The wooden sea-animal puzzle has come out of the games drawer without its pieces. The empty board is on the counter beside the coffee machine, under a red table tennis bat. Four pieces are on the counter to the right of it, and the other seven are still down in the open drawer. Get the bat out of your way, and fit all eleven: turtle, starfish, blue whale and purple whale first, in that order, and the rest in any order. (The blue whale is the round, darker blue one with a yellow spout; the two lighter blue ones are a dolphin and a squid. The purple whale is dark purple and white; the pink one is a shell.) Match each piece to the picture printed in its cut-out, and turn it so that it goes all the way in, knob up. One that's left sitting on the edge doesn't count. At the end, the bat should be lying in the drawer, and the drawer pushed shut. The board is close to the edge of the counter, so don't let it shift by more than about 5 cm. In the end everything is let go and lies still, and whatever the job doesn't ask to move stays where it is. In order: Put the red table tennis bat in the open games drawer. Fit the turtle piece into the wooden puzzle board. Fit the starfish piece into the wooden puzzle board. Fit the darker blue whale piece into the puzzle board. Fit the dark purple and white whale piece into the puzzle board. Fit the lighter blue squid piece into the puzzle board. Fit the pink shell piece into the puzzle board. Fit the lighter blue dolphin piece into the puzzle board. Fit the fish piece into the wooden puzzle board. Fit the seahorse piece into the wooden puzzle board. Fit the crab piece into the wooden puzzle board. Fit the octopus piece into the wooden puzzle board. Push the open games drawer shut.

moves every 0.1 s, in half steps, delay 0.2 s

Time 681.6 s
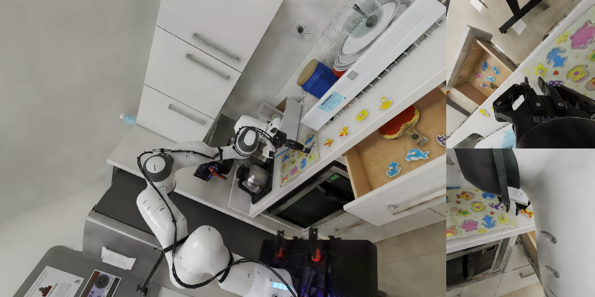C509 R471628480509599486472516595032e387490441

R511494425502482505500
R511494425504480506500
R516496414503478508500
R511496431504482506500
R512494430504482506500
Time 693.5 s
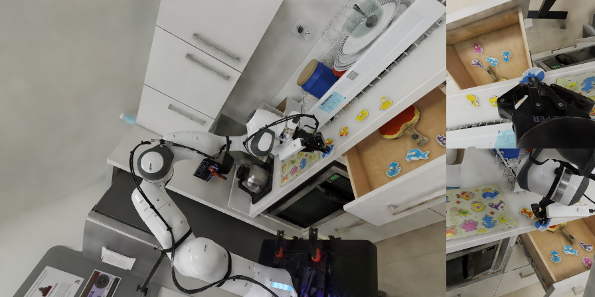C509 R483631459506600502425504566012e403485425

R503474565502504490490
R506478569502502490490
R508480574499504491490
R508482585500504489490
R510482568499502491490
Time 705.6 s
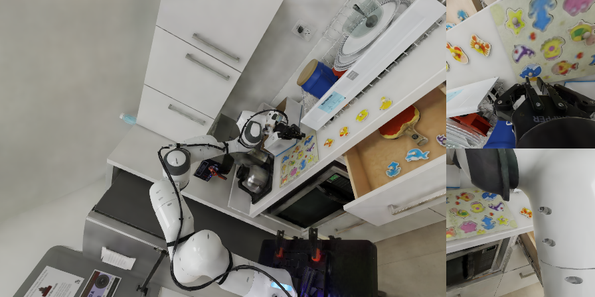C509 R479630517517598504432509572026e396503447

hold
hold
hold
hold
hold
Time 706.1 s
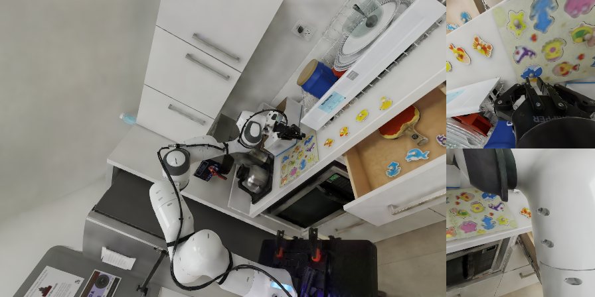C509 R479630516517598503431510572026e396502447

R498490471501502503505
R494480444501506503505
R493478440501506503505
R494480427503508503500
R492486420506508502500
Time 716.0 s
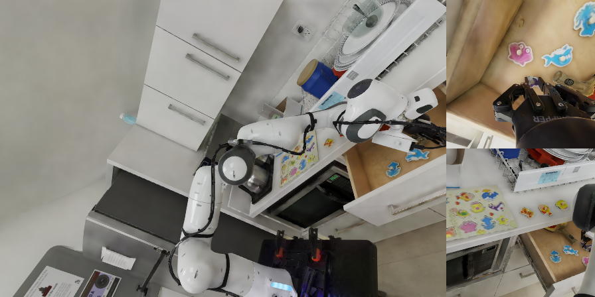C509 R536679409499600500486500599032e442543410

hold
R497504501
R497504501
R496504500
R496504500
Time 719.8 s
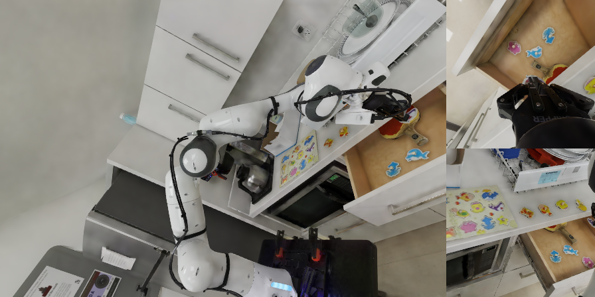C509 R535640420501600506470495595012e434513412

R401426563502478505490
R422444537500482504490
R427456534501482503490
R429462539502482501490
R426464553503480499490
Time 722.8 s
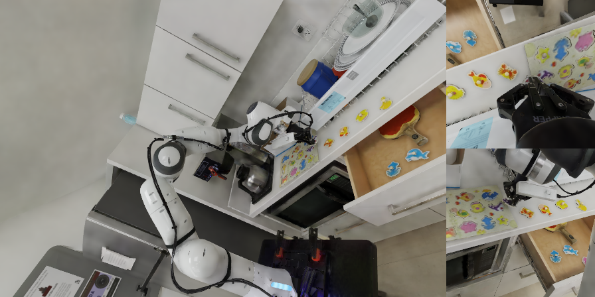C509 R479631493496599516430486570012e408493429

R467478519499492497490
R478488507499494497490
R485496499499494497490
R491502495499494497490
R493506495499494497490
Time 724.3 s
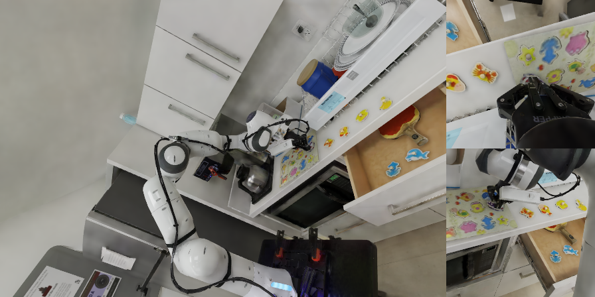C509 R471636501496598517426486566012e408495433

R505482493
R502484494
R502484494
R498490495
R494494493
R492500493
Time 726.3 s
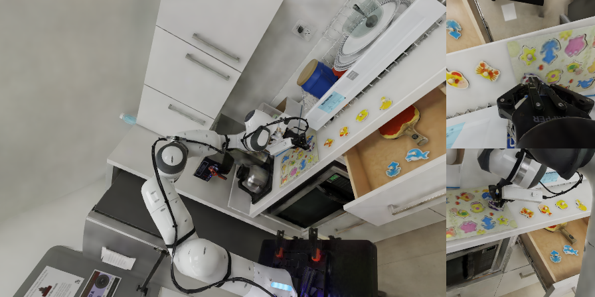C509 R471634499496598517424486563012e407494432

R503516503
R503516503
R504516506
R504516506
R504516506
R504516506
R506516507
R506514507
R507510509
R509504510
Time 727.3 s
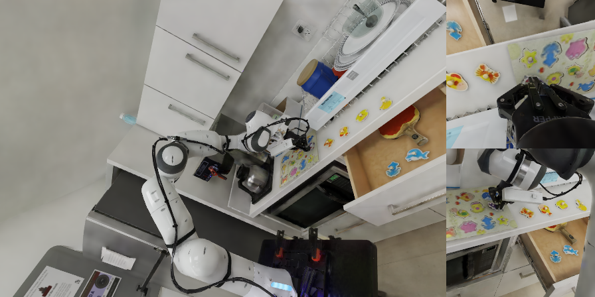C509 R470636498495599516423486563012e407494432

R509504510
R507504509
R504504506
R501504503
hold
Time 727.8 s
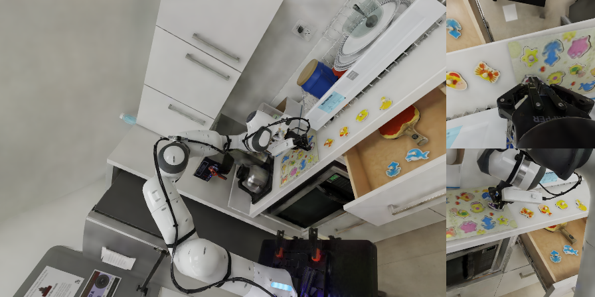C509 R471637499496599516423487563012e408495433

hold
R499498497
R500498496
R500498494
R501498492
R499498491
R500498489
R500498489
R501496487
R498498489
R498498489
R497496490
R497496490
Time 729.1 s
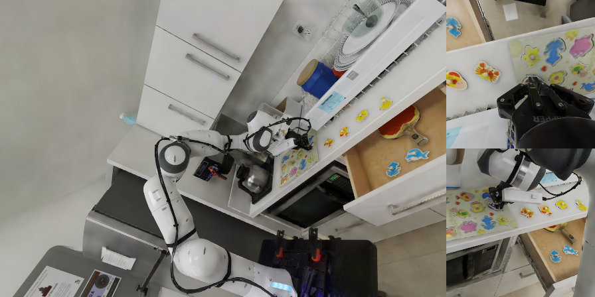C509 R472637499496599516423487563012e408496433

R497498490
R497498490
R497498490
R495498490
R495498492
R494498493
R493498495
R494498498
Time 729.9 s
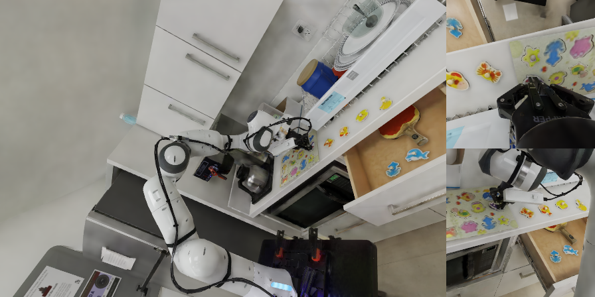C509 R472637498496599516423487563012e409495432

R496498500
R495498502
R497498503
R497498503
R497498503
R497498503
R499498504
R499498504
R499498504
R499498504
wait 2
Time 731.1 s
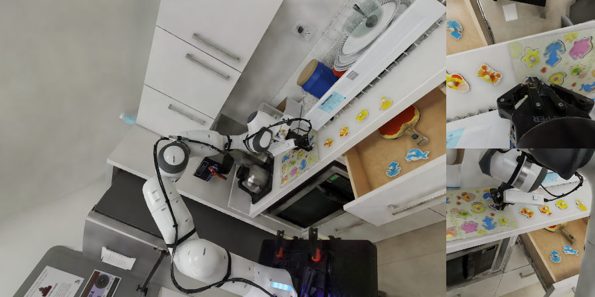C509 R471637498496599517423486563012e408495432

hold
hold
R500498500500500500514
R500500500500500500514
R500490500500500500514
R500482500500500500506
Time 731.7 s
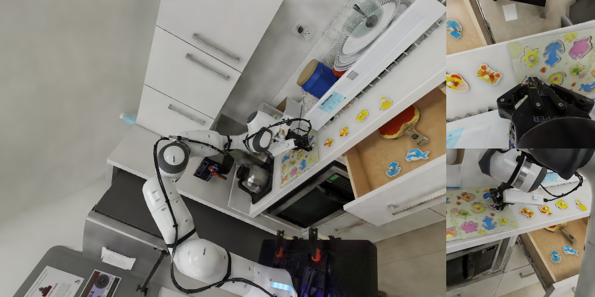C509 R471637498496599517423486563020e408495432

R500466500
R499456497
R498464495
R497476490
R498490489
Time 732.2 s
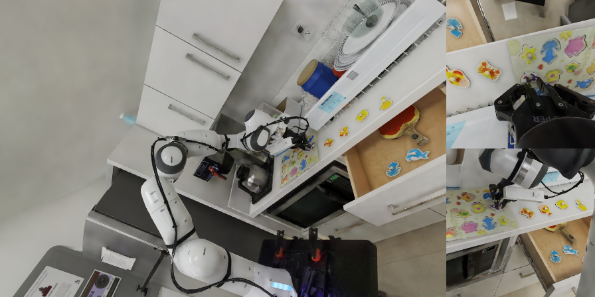C509 R472632499496598518423485562026e407493431

R498500489
R500504489
R501502492
R502502494
hold
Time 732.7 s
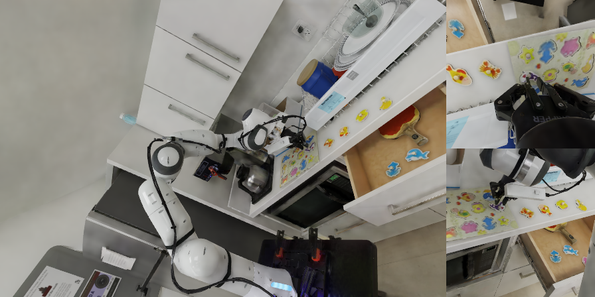C509 R471631498496598518423485562026e406491430

hold
hold
hold
R502508501484496496506
R504516501471492493506
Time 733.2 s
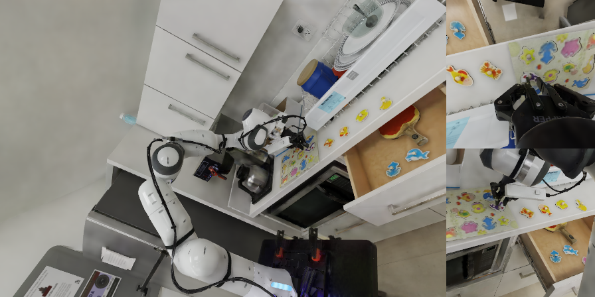C509 R471631498496598517423486563026e405491431

R503522508473492492505
R508528518479494492500
R513536518487496495500
R517540511489496496500
R520538510493498497500
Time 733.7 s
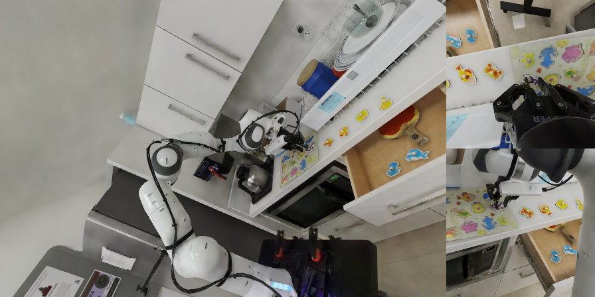C509 R469632497499600503421497561032e402493435

R518538509
R517532513
R515526512
R514520514
R514516514
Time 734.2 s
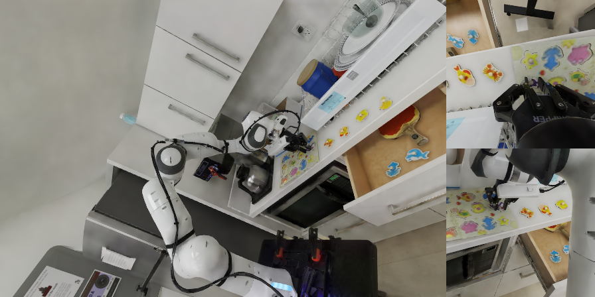C509 R470636496499600500420500560032e402495437

R514514514
R512514513
R511514511
R508512507
R505508504
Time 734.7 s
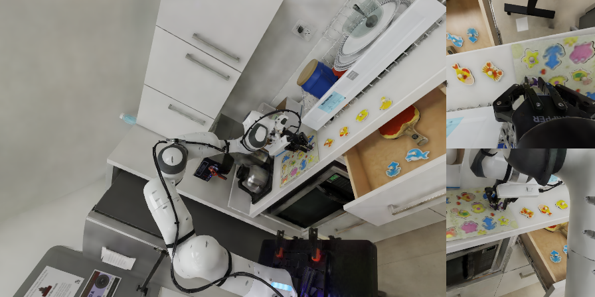C509 R471637498500600500420500560032e403496438

R503504503
R500504500
R499504497
R497504497
R497504497
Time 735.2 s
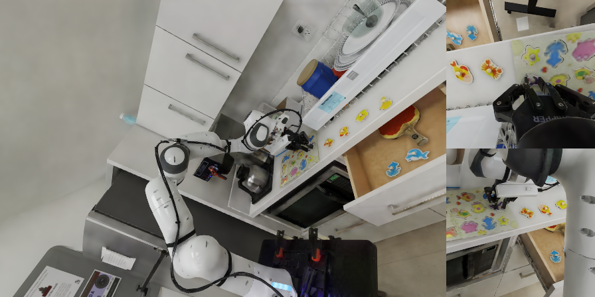C509 R472637499500600500420500560032e404498439

R497504497
R497504497
R497504497
R497504497
R497504497
R497502497499500502468
R497502497499500502468
R500502496500500500470
R503498499500500500481
R497498501502498501488
R497498501502498501488
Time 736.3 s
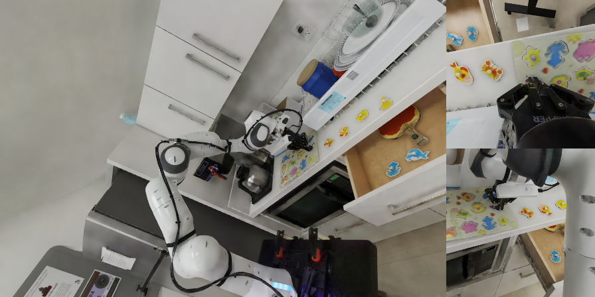C509 R472638498500600499420500560012e404498439

R497498501502498501488
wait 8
R497492501
R497484501
R497476501
R497468501
R497462501
R497454501
R499456504504500489490
R500460504509502478490
R500470504509504476490
R493480502509504478490
R494482500508502484490
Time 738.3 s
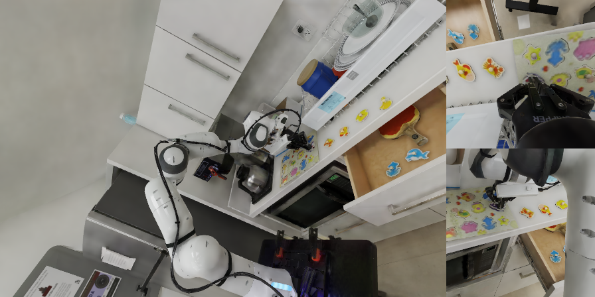C509 R473637499506600501420504560012e403497439

R494478498506502490490
R494478498505500493490
R494478498502500494490
R494478498
R494478498
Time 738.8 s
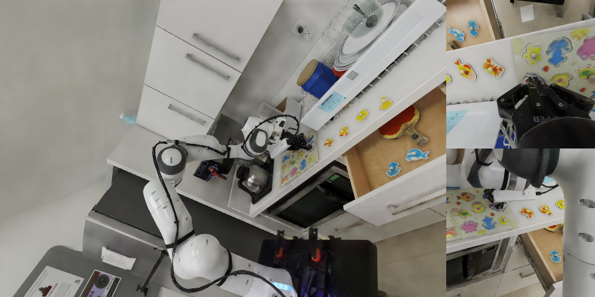C509 R473637499511599504421506561012e400496439

R496478499
R498480499
R500484500
R502490501
R502496501
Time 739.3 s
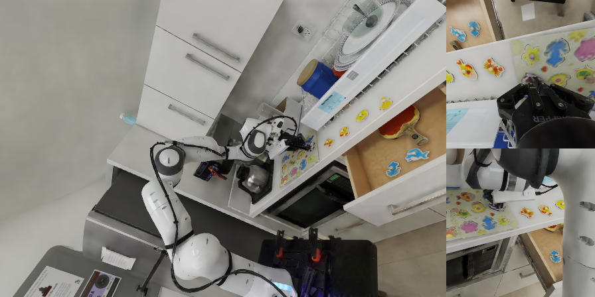C509 R472635499513599504421507561012e399494439

hold
R502504501
R502504501
R502504501
R501504503
R501504503
R501504503
R501504503
R501504503
R501508503500504500490
R501514503502506501490
R501516503
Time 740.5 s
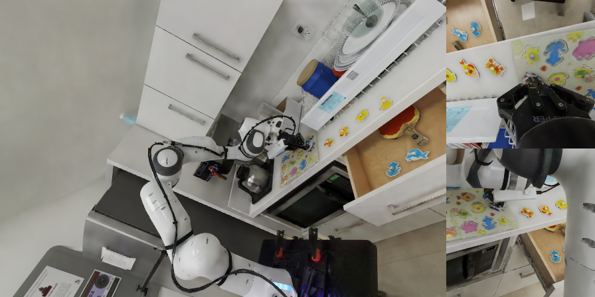C509 R472634499513599504421507561012e399494438

R503516503
R502514505
R502512505
R502510507
R502510507
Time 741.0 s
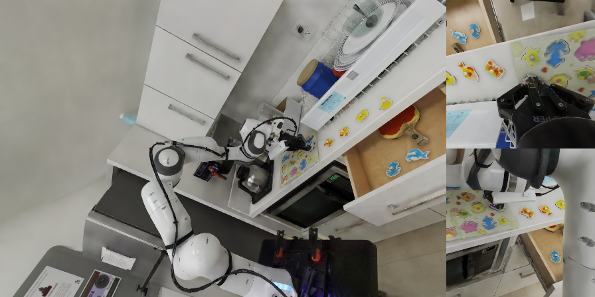C509 R472636498513599504422508563012e399494439

R503508508
R503506508
R503504510
R503504510
R503504510
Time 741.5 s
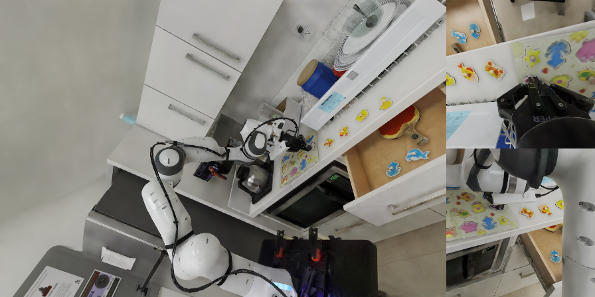C509 R472637498513599504422508563012e399495439

R503504510
R503504508
R502504505
R503502503
hold
hold
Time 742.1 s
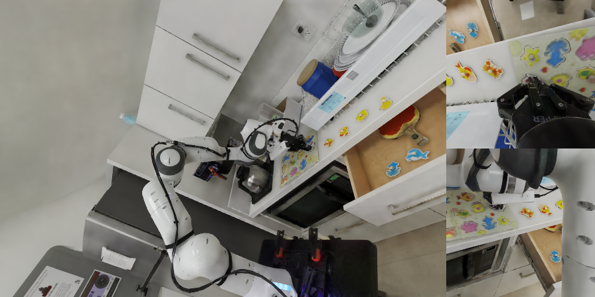C509 R472637499513599505423507564012e399495439

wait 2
R499500497
R498498495
R496498494
R497498492
R495498490
R495498490
R494498487
R494498487
R494498487
R494498489
R494498489
R494498489
R494498489
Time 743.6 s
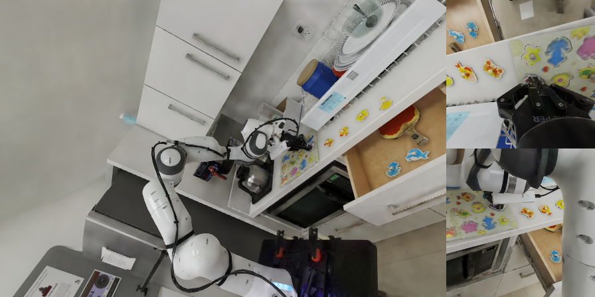C509 R472637499513599505423507563012e400495439

R491498490
R493498491
R493496495
R496496499
R498496499
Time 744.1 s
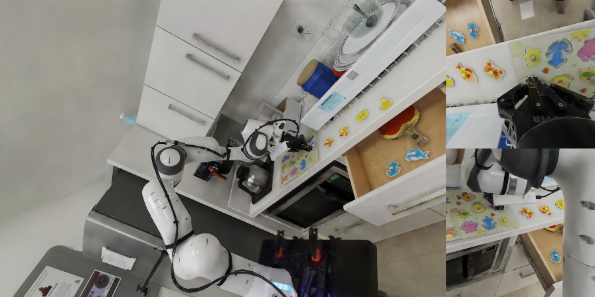C509 R472637497513599505423507563012e400495439

R499496502
R499496502
R501496503
R500496504
R500496504
R501496503
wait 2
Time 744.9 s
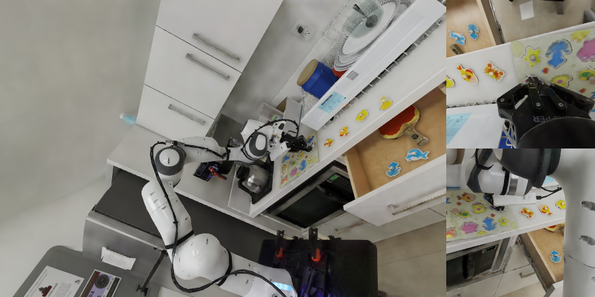C509 R471637497513599505423507563012e400495439

hold
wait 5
R501500503500500500514
R500500500500500500514
R500492500500500500514
R500482500500500500506
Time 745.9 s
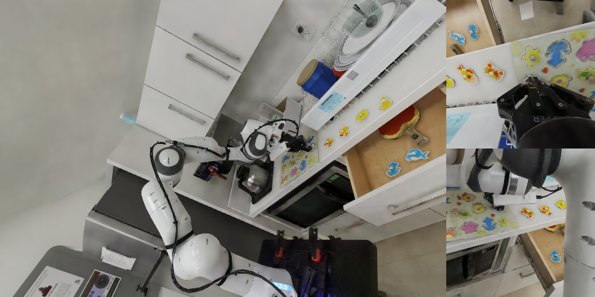C509 R471637497512599505423506563020e399494438

R500468500
R500454500
R501462498
R500476494
R499490491
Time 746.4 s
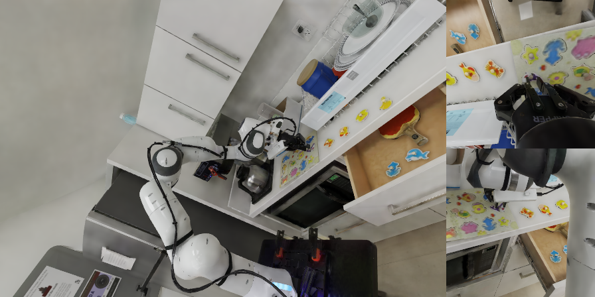C509 R471632498512599506423505563026e399492437

R500500489
R501504487
R501504487
R500502489
R500500494
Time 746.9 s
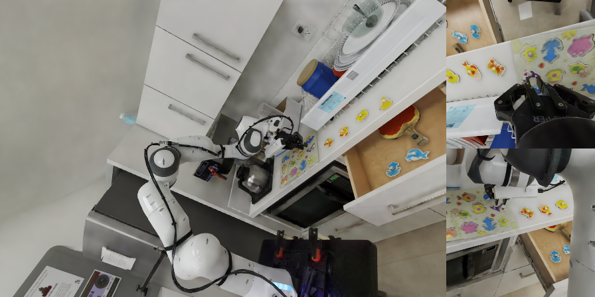C509 R471630498511599506423505564026e398491436

hold
hold
hold
hold
hold
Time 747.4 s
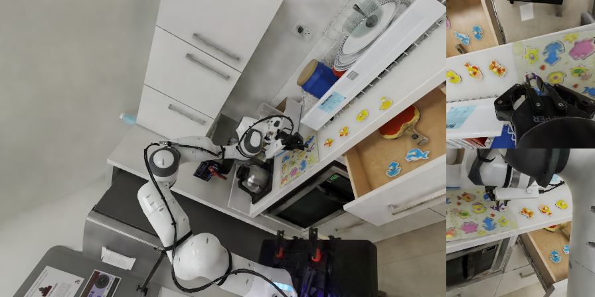C509 R471631497512599505422506563026e397491436

hold
hold
hold
R511488476500502500506
R520476452499504502506
R520476452499504502505
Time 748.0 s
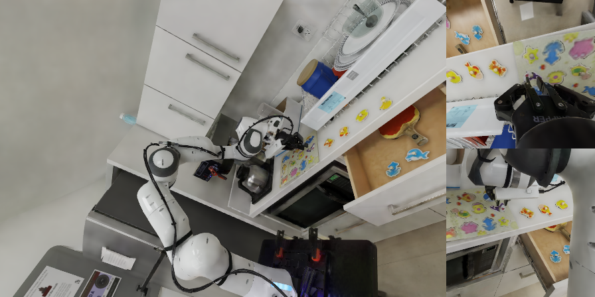C509 R471630497512599505423507563027e398490435

R525480435
R527488425500502506500
R532494411500500506500
R536496405500500506500
R536496405500500506500
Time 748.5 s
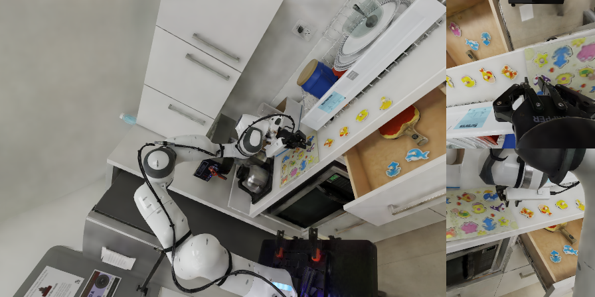C509 R477628485512599503426507567032e399487431

R533496408502500507500
R532498411502500507500
R531498413503500508500
R531498413503500510500
R532502416503500510500
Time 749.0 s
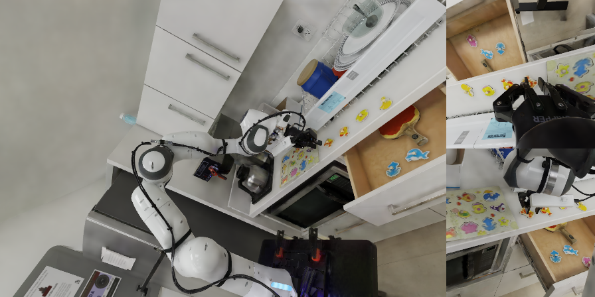C509 R484627467511599501428507569032e403485425

R531508418503502510500
R529512419503502510500
R528524421505502510500
R527534423505500510500
R529544425505500510500
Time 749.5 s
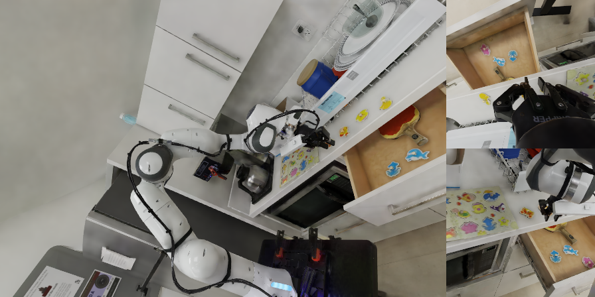C509 R491629450509600500430506571032e407485419

R528564438503502510500
R529580447503502510500
R532590456503502508500
R535602470504502506500
R536610479505502504500
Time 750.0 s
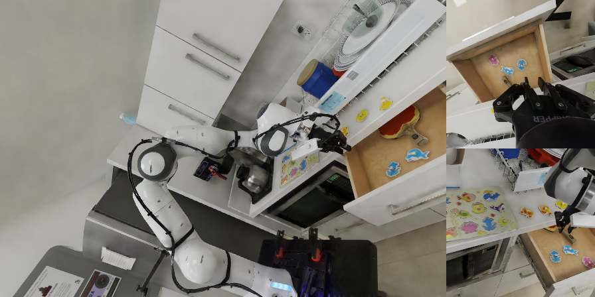C509 R494636435504600499432503573032e414489416

R535614488
R531618497505502504500
R529612503
R529604509505502504500
R528590511
